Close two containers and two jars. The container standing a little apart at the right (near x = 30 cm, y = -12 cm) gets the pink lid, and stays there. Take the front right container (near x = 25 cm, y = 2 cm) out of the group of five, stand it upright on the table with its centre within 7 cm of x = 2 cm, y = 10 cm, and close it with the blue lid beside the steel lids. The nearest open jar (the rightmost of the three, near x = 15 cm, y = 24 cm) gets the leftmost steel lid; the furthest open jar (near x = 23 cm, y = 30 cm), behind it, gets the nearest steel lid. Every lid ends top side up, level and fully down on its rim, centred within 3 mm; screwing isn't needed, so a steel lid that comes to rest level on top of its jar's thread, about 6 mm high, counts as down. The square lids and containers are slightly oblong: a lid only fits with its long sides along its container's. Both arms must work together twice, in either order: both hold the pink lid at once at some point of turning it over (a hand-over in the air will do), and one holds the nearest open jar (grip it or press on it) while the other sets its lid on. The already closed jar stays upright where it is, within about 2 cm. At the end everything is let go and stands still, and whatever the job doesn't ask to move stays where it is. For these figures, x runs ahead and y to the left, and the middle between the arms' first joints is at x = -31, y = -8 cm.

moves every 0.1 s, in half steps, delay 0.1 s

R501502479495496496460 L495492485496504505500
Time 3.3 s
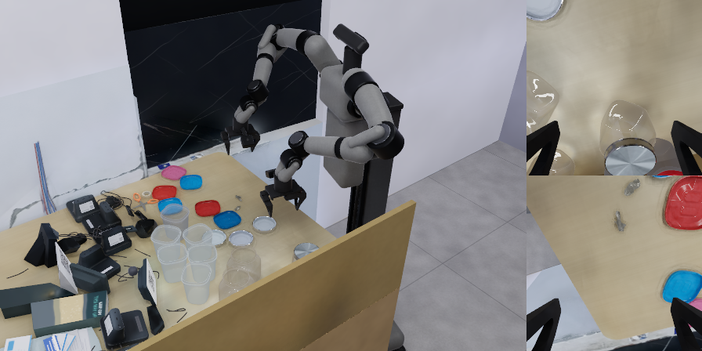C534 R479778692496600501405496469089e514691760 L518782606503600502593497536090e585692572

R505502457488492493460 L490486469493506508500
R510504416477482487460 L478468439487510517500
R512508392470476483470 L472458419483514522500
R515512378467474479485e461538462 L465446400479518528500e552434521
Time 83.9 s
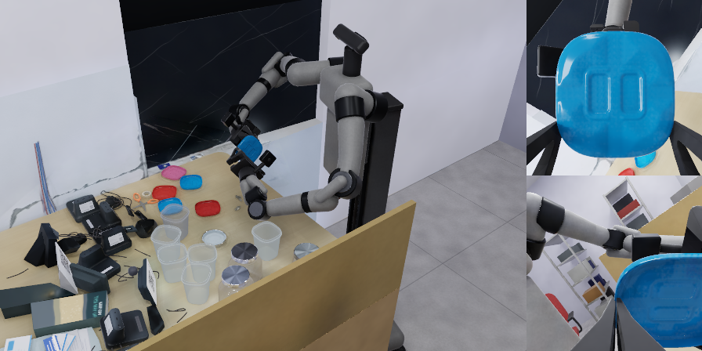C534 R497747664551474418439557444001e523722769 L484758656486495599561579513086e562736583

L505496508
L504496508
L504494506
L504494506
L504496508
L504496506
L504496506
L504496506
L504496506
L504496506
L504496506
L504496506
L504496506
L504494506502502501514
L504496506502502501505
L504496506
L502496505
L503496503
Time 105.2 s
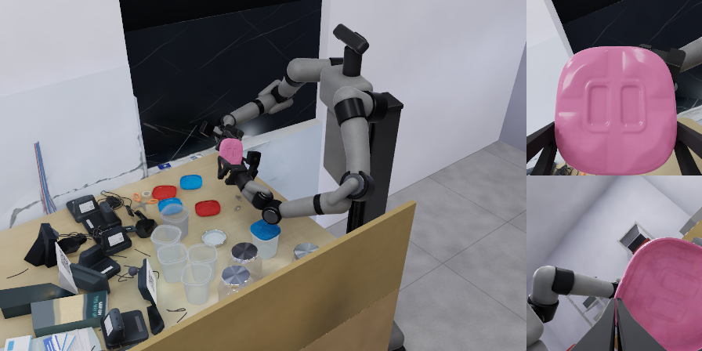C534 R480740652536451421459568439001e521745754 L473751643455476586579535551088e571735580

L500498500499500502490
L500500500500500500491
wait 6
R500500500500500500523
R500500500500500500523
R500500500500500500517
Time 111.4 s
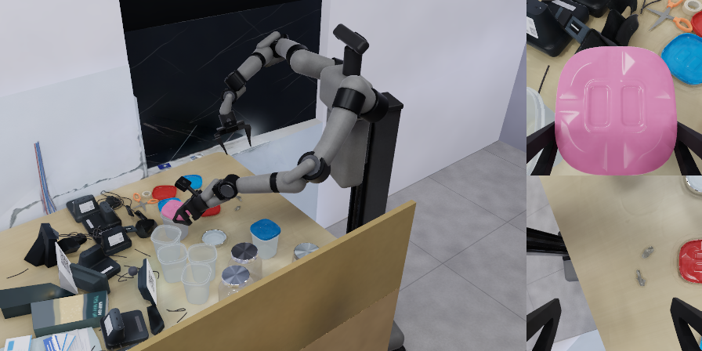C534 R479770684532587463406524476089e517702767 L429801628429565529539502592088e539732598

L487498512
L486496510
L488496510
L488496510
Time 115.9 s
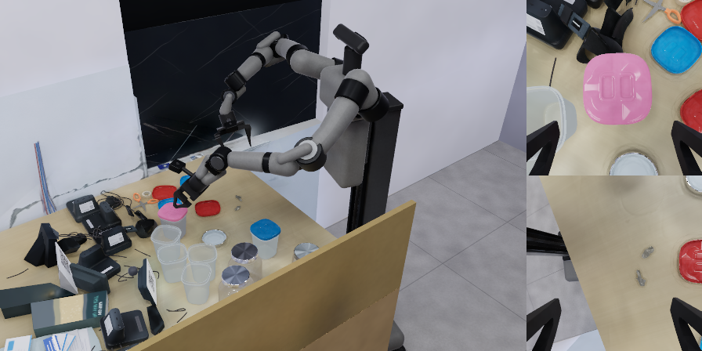C534 R479770684532587463406524476089e517702767 L432784627443579524541502591090e536718595

hold
hold
hold
hold
hold
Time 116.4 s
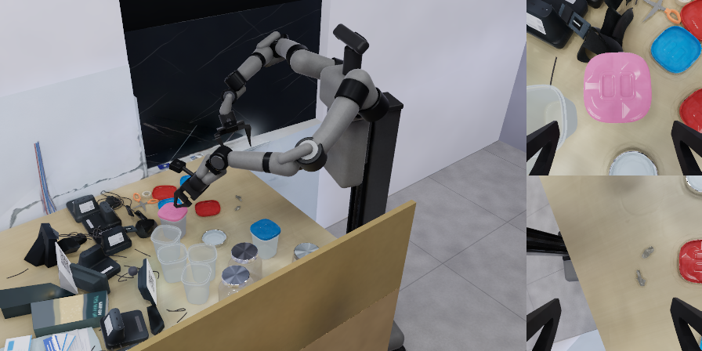C534 R479770684532587463406524476089e517702767 L433784627443579524540501592090e537718595

hold
hold
hold
hold
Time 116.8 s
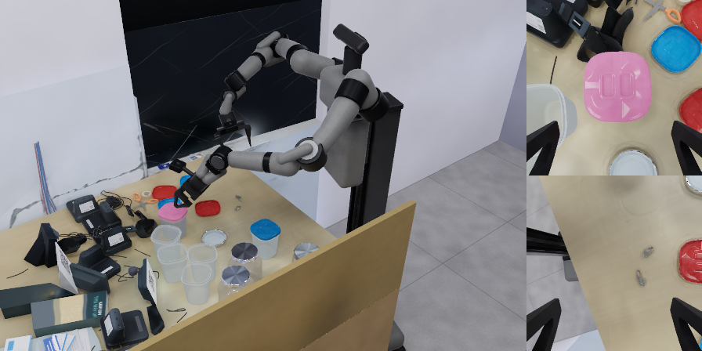C534 R479770684532587463406524476089e517702767 L433784627443579524540501592090e537718595

hold
hold
hold
hold
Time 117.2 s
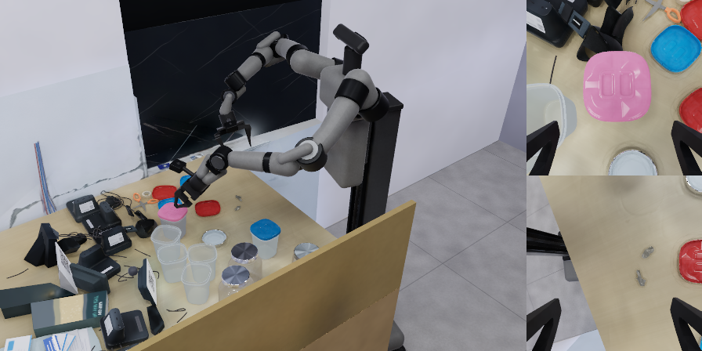C534 R479770684532587463406524476089e517702767 L433784627443579524540501592090e537718595

hold
hold
hold
hold
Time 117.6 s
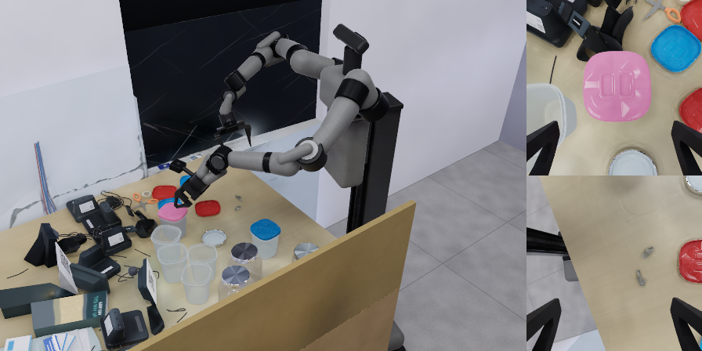C534 R479770684532587463406524476089e517702767 L433784627443579524540501592090e537718595

done
